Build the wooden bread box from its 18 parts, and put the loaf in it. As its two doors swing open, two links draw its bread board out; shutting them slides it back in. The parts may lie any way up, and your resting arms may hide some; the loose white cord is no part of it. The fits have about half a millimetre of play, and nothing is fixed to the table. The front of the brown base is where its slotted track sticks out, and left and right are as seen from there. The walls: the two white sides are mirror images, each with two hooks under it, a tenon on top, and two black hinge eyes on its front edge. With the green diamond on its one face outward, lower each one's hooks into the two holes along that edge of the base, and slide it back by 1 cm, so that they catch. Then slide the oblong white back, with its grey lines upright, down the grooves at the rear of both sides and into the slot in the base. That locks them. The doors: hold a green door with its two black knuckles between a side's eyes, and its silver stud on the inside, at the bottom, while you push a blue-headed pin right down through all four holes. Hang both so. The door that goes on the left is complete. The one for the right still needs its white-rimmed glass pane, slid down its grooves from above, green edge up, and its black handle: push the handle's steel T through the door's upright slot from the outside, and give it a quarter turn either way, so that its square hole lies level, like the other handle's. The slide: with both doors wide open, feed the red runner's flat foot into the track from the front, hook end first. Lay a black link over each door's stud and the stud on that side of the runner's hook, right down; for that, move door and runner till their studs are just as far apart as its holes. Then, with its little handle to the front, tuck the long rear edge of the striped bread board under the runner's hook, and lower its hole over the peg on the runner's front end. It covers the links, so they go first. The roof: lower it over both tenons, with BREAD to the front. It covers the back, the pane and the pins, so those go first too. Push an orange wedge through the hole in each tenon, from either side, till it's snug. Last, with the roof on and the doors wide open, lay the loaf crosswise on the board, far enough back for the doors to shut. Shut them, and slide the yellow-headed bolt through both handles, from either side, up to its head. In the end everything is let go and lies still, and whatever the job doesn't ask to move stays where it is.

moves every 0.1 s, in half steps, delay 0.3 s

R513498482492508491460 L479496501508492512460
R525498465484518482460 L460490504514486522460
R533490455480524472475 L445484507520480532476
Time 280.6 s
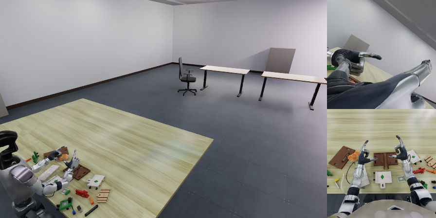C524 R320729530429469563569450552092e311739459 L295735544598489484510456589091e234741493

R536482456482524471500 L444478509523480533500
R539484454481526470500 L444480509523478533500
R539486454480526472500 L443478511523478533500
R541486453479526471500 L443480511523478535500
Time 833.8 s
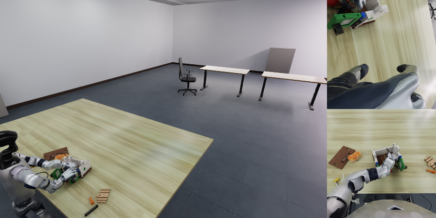C524 R354726482516562577554430546042e336682423 L322769522499599490586506551000e258727514

L499510498
L497508499
L497508499
L497508499
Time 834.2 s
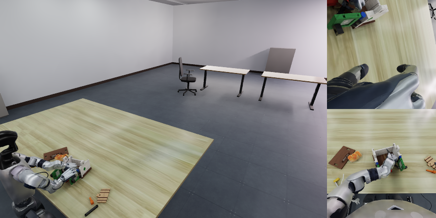C524 R354726482516562577554430546042e336682423 L322770522500600490586505551000e258728514

L497508499
L497508499
L496508498
L496506498
L497506499
L494508499
L494508499
L496508500
L494508499
L497490499
L500472500500500500500
L500454500
L503442505
L490436518506496491540
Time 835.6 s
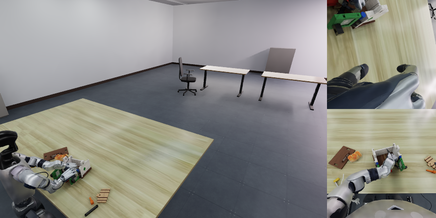C524 R354726482516562577554430546042e336682423 L322769522499599490586506551000e258727514

L474434531509490485540
L455422545514486477531
L447412551516486473510
L438406556518484469505
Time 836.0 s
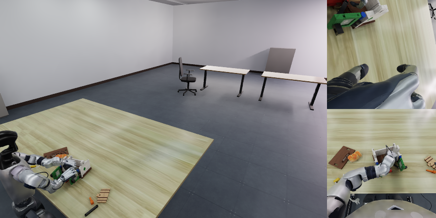C524 R354726482516562577554430546042e336682423 L321761524501600491585504552022e256725517

L436404553519484467500
L429406552518482465500
L426406552520482464500
L431418544521482465500
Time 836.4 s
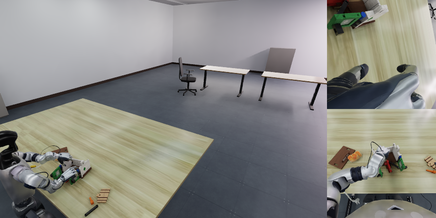C524 R354726482516562577554430546042e336682423 L308747535516599502579486560040e241723522

L436430537520484468500
L443442529518486472500
L437448528518486472500
L432456524516486473500
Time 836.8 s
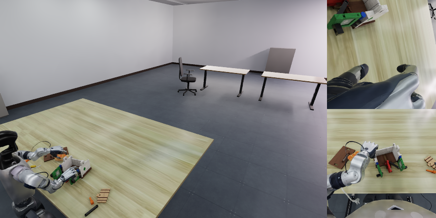C524 R354726482516562577554430546042e336682423 L296737542530595512569469566040e228720522

L435460520515488476500
L435462518517488475500
L429466515518488472500e431484433
L430470514517488475500e438484428
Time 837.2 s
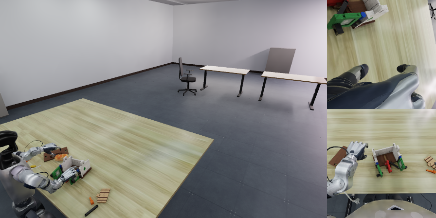C524 R354726482516562577554430546042e336682423 L284731546541588523557455569040e215718516

L430466514522490474500
L431466511522490474500
L430476509518490476500
L454478510515492483500
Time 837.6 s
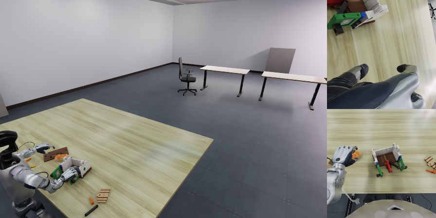C524 R354726482516562577554430546042e336682423 L271729548550580532544444570040e203716505

L463484509513494487500
L464492504511494491500
L459500503506494491500
L466498503507496493500e495500465
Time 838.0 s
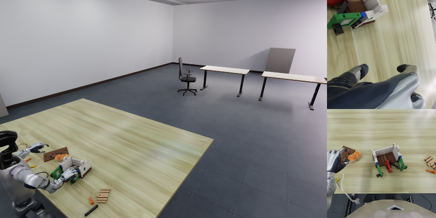C524 R354726482516562577554430546042e336682423 L260726549558570542532433567040e197712494

L472498504506496494500e496502472
L476500503505496497500
L479500501504498500500
L478502500503496498500
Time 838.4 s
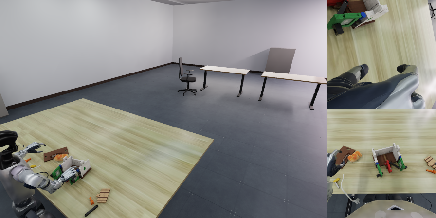C524 R354726482516562577554430546042e336682423 L255725549560564547525429565040e195711488

L478502500
L479504501501496497500
L487502501
L491504501
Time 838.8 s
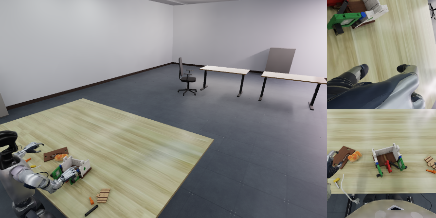C524 R354726482516562577554430546042e336682423 L252725549561561550522426563040e195711486

L493504500
L493506500
L493506500
L493504500
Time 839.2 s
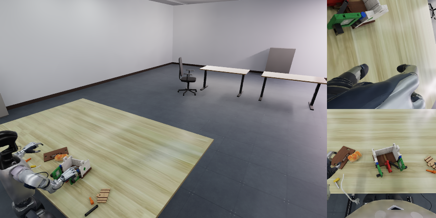C524 R354726482516562577554430546042e336682423 L250724549562560551521425562040e195711484

L496502500
hold
hold
hold
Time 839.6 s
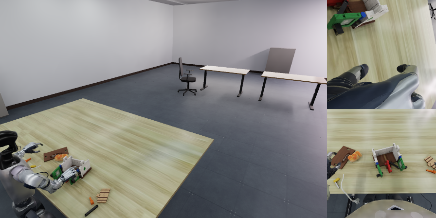C524 R354726482516562577554430546042e336682423 L250725549561560551521425563040e195711484

R513502499495512508481
R527502494493524514481
R538504492491534520491
R537506491491536523500
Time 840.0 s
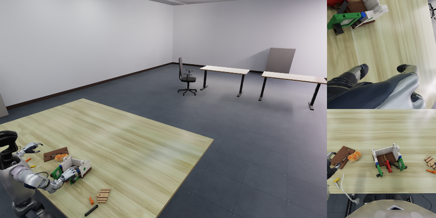C524 R355726482516563576555430546036e336681423 L250725549561560551521425563040e195711484

R537508491489538524500
R536510489489538524500
R536512486491538523500
R534516486491536523500
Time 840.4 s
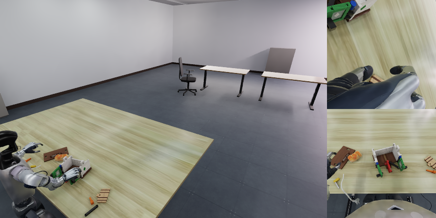C524 R362727480524569568571440536025e336681424 L250725549561561551521425563041e195711484

R534518483491536523500
R536520482490536521500
R535524477490538521500
R534526476490538521500
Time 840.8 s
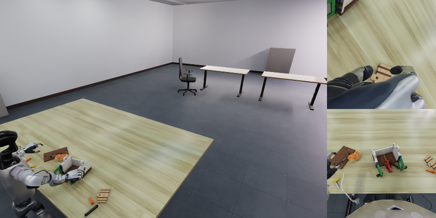C524 R366729478527576559584451525025e336682424 L250725549561561551521425563041e195711484

R531530471490538521500
R530532469491538520500
R529536467491538520500
R528538466491538520500
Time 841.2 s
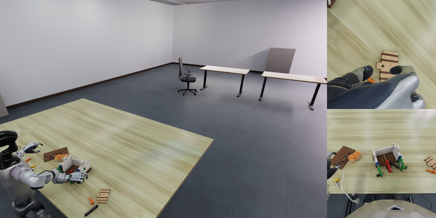C524 R372735474528584546594466506025e339685427 L250725549561561551521425563041e195711484

R526542462491538520500
R525544461491538520500
R524548459493538519500
R520554454491538520500
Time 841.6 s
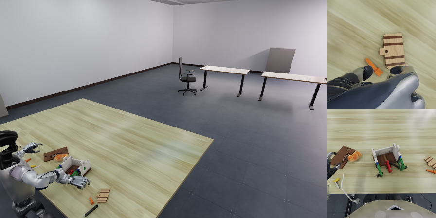C524 R375741469525590536597477489025e341689429 L250725549561561551521425563041e195711484

R518560450490538521500
R519562448490538521500
R517560449490536518500
R516552454491532515500
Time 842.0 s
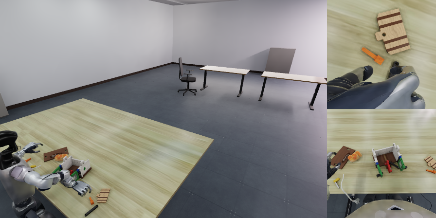C524 R379752461520595525594489467025e343694432 L250725549561561551521425563041e195711484

R513542461493526512500
R510524475495516508500
R509518477496512505500
R510518482496510505500
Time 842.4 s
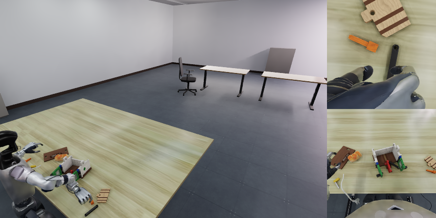C524 R381762454513598516587497450025e344699435 L250725549561561551521425563041e195711484

R510518482496510505500
R508516483495510503500
R507512486497508502500
R509510487497506502500
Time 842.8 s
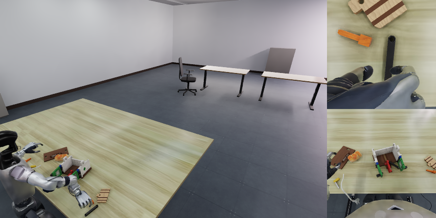C524 R381766451510598514583500445025e344702437 L250725549561561551521425563041e195711484

R509510485497506502500
R507510486496506500500
R508506490497506499500
R507502493
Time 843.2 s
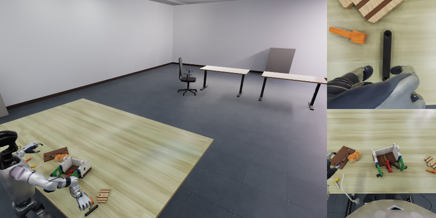C524 R382768449508599512580501441025e344704438 L250725549561561551521425563041e195711484

R506500494
R505498497
R503498498
R504498500
